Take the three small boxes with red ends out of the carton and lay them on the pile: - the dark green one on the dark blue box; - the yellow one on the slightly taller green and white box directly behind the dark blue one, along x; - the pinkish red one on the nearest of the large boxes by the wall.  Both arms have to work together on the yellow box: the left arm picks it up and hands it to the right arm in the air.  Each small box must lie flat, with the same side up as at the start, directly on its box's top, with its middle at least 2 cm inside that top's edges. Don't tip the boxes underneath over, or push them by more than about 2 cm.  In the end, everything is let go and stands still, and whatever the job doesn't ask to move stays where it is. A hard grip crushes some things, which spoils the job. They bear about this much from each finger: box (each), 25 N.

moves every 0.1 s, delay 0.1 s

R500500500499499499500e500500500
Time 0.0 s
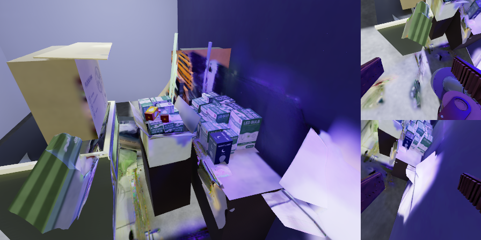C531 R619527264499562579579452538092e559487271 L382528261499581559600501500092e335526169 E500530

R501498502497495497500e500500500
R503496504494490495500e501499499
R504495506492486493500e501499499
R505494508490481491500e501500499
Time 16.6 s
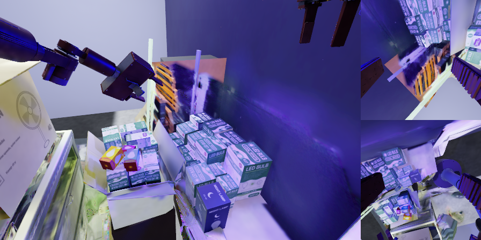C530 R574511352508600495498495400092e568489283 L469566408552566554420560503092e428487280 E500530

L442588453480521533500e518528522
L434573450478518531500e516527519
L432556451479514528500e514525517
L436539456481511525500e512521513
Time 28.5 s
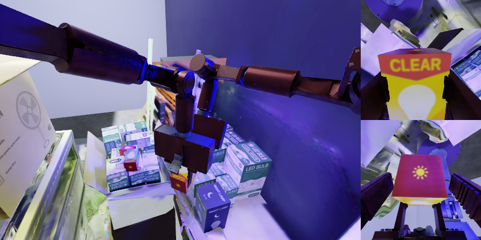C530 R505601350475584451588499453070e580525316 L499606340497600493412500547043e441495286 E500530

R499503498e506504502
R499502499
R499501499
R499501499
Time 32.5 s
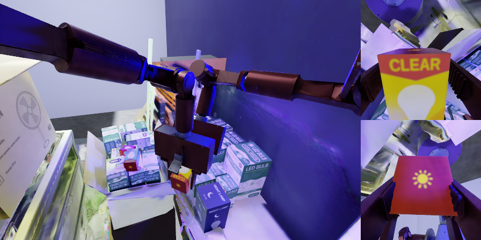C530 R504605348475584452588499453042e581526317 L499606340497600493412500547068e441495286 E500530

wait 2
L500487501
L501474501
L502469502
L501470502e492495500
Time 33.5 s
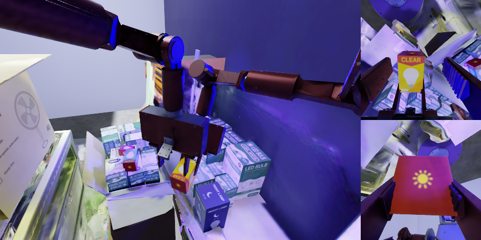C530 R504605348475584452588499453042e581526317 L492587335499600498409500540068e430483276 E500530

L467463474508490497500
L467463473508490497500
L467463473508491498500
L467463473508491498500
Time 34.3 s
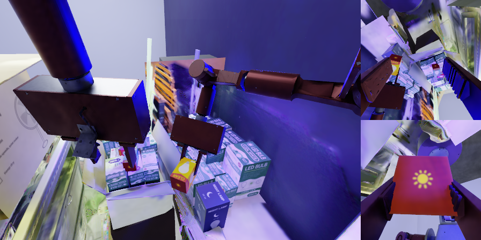C530 R504605348475584452588499453042e581526317 L465557311502598520401500512068e404465230 E500530

L481478484505495499500
L495493496
hold
hold
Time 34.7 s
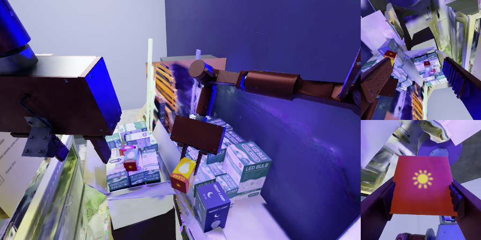C530 R504605348475584452588499453042e581526317 L458550306502597526400500506068e398465217 E500530

hold
R500502501500502500500e500498499
R498509503499507500500e500495498
R497518506498514500500e500493496
R498525512497521500500e499490495
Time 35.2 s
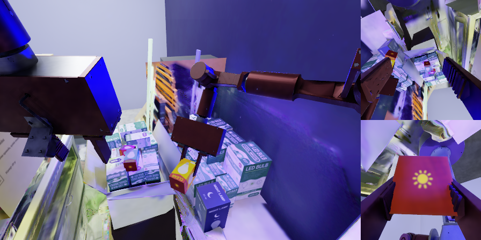C530 R503609350469583454583499444043e581524316 L458550306502597526400500506068e398465217 E500530

R503528522496528500500e498487493
R511530532497533499500e497486492
R521529542499537498500e497484491
R531525551501539498500e496484490
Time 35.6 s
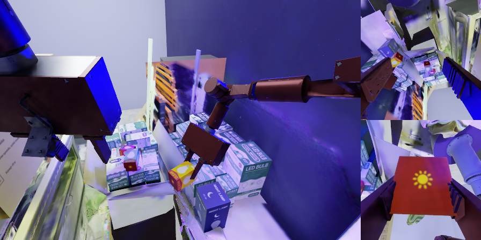C530 R506620360453582466553496416043e581519313 L458550306502597526400500506068e398465217 E500530

R540520554502538498500e496485490
R543514550503534498500e496488491
R539508540503527498500e497490493
R526503525502516499500e498494496
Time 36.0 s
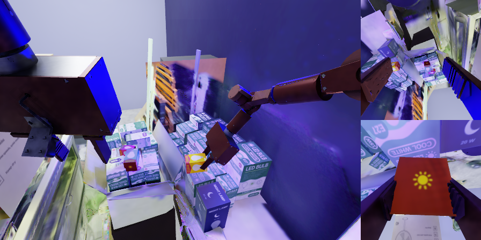C530 R523628383446584499499499400043e579514309 L458550306501597526400500506068e398465217 E500530

R511500510501506500500e499498498
R503500502
hold
hold
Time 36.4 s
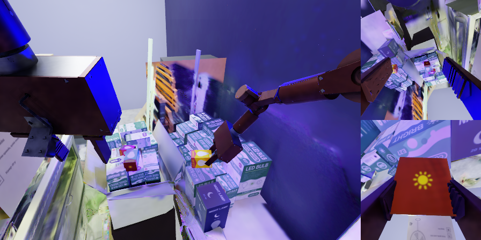C530 R526628385446584503494499400043e579513309 L458550306501597526400500506068e398465217 E500530

hold
R500505499
R501511499
R501513499
R501513499e512506505
R500513499e514506506
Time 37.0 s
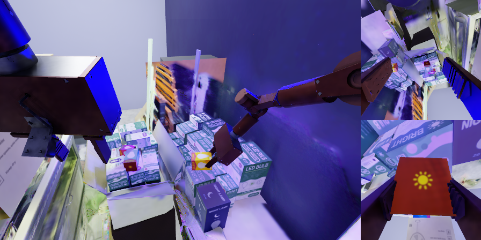C530 R526631385446584503494500400043e580514310 L458550306501597526400500506068e398465217 E500530

R501513499
R501514499
R500514500
R500511500
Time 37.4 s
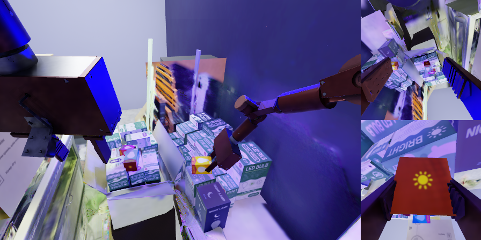C530 R526637385446584503494499400043e583517312 L458550306501597526400500506068e398465217 E500530

R500508500e511505504
R500505499500500500525e511503503
R500501500500500500525
R500500500500500500509
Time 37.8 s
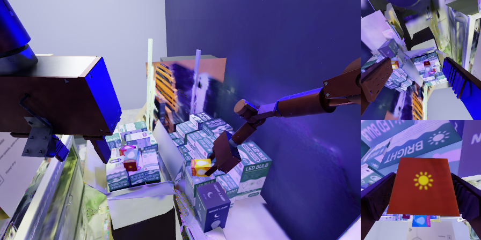C530 R526640385446584503494500400063e586519313 L458550306501597526400500506068e398465217 E500530

hold
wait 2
R500482500
R500465500
R500461501501500500524
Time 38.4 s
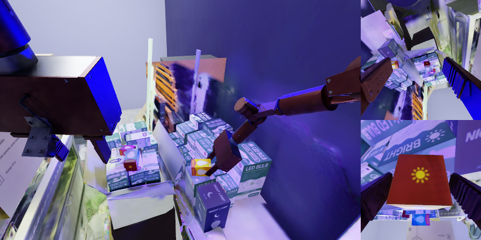C530 R526636385446584503494499400067e586517312 L458550306501597526400500506068e398465217 E500530

R500465501500500500524
R500467500500500500507e508484491
R500467500e510484491
R500480501
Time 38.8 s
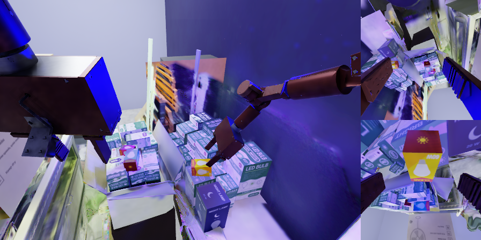C530 R526619385446584503494500400091e587509308 L458550306501597526400500506068e398465217 E500530

R500495500
hold
hold
hold
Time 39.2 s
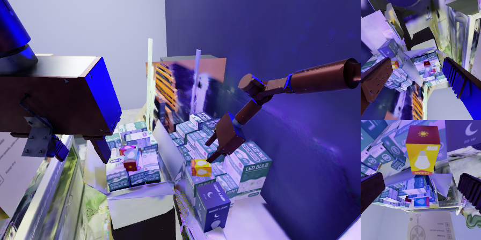C530 R526617385446584504494500400091e588507306 L458550306501597526400500506068e398465217 E500530

hold
Re499500500
R500500500499501499500e499500500
R500500499498502499500e499500500
R499501498497503499500e499500500
R499501497495505498500e498500500
R499501497494506498500e498500500
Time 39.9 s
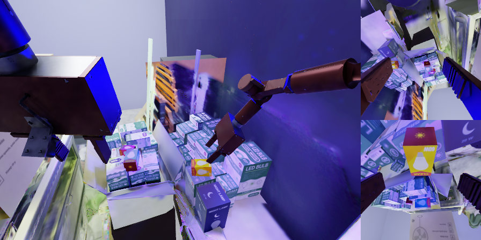C530 R526618385447585502490496401091e587507307 L458550306501597526400500506068e398465217 E500530

R499501497494507497500e497500500
R499501496494508496500e497499500
R499501496493509496500e497500500
R499501496493510496500e496501500
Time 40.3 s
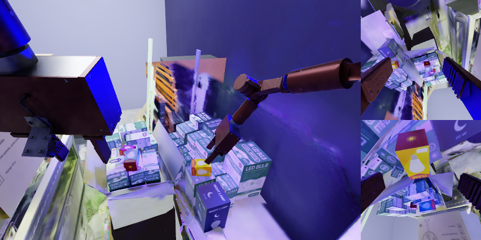C530 R526619383451587500478488403091e586507307 L458550306501597526400500506068e398465217 E500530

R500501496492511496500e496500500
R500501496492512495500e496501501
R500501497492512494500e496501500
R500502497492513494500e495501501
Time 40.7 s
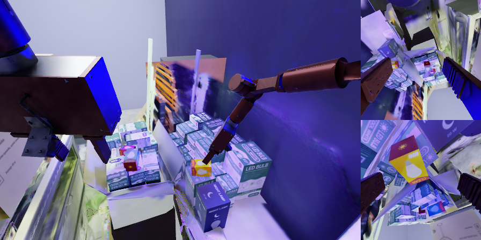C530 R526619381457590498460479411091e585508307 L458550306502597526400500506068e398465217 E500530

R500501497493514494500e495500500
R500501497493515493500e495500499
R501500498493516493500e495501500
R502499499494516493500e495500500
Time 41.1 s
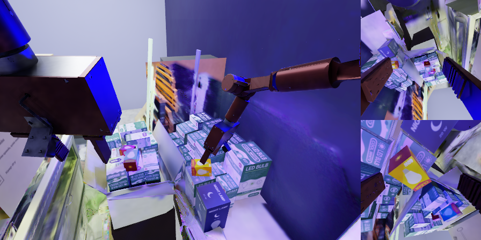C530 R526620380465594496440474425091e583508307 L458550306502597526400500506068e398465217 E500530

R502500499495516493500e495500500
R501499499495517493500e495501500
R502499500495517493500e495501500
R502498501496517493500e494501500
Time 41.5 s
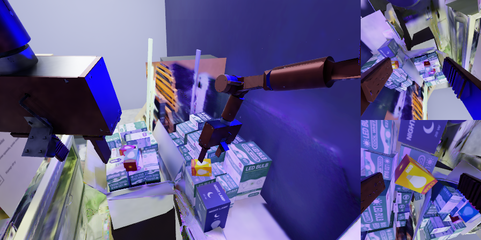C530 R527619380474596496420476445091e581508307 L458550306502597526400500506068e398465217 E500530

R502498501497518493500e495501500
R502498502498518493500e495501500
R502497503499517493500e495501500
R502497503499517493500e495501500
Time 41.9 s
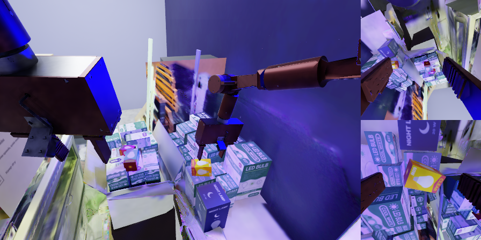C530 R528619380483599498406483470091e579508307 L458550306502597526400500506068e398465217 E500530

R502497503499517494500e495501500
R501496503500517495500e495501500
R501496503501516495500e496500499
R502496504501515495500e496501500
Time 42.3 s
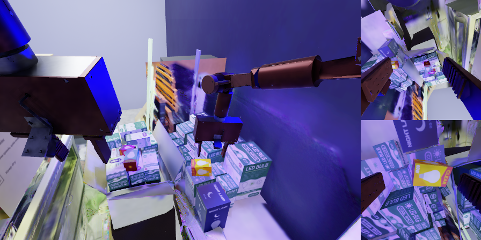C530 R529617382491600501401491495091e577509307 L458550306502597526400500506068e398465217 E500530

R502496504501514495500e496501500
R501496504502513496500e496501500
R500496503502512497500e497500499
R501496503501511497500e497501500
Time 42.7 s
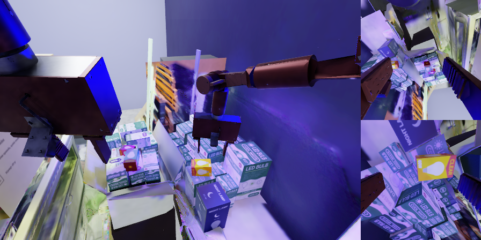C530 R529615383497600504401497516091e576509307 L458550306502597526400500506068e398465217 E500530

R501497503501509497500e497501500
R501498503502508498500e498500500
R500498502502506498500e498499499
R500498501501504499500e498500500
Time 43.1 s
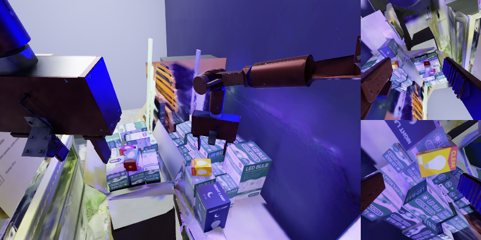C530 R530614384502600506404500528091e575509307 L458550306502597526400500506068e398465217 E500530

Re499500500
Re499501500
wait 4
B501501506
B501502511
B502503517
B502503518
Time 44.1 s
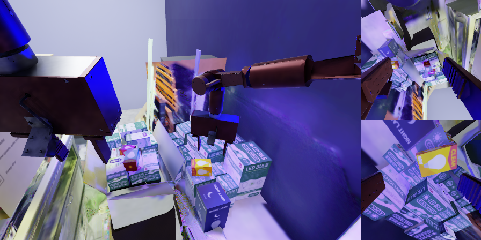C530 R529614384502600506405500530091e574509307 L458550305501597526400500505068e398465216 E500530

B502504521
B502504521
B502504521
B502504521
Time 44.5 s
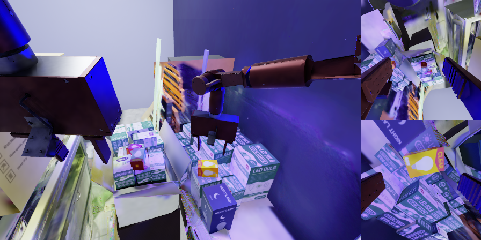C530 R532615385502600506405500531091e577510307 L460550307502597526400500506068e400465218 E500530

B502504521
B502504521
B502504522
B502504522
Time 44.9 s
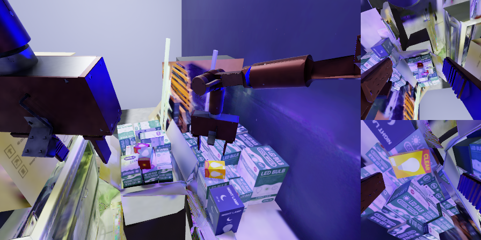C530 R532615385502600506405500531091e577510307 L460550307502597526400500506068e400465218 E500530

B502504522
B502504522
B502504521
B502505521
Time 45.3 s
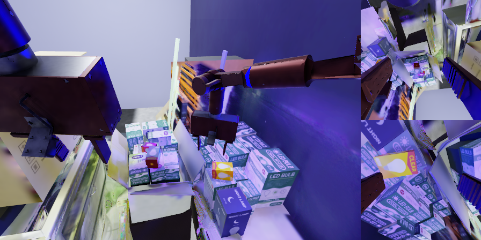C531 R530617388502600506404500529091e577512311 L460552308501597526400500504068e402468219 E500530

B502505521
B502505521
B502504522
B502504521
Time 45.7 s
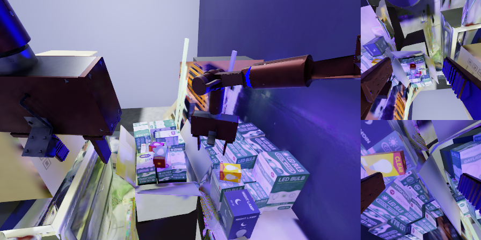C531 R533612387502600506405500531091e578507309 L461548308502597526400500506068e401463220 E500530

B502504522
B502504522
B502504521
B502504521
